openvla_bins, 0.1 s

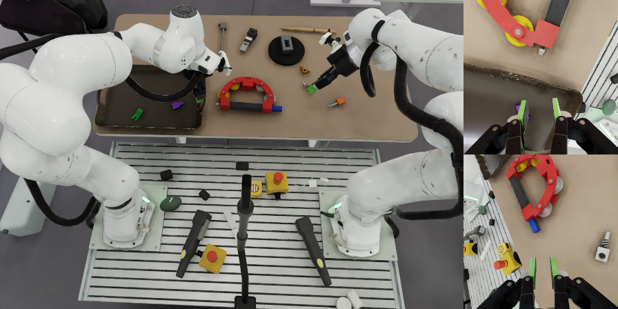R 282 -232 1145, -62 43 65, 44 -49 75, 24. L -120 -210 1165, 2 49 87, 36 81 -47, 38. Camera 1073, -1 -41 -91

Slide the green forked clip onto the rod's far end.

138 123 125 118 147 135 69 108 128 129 125 117 120 111
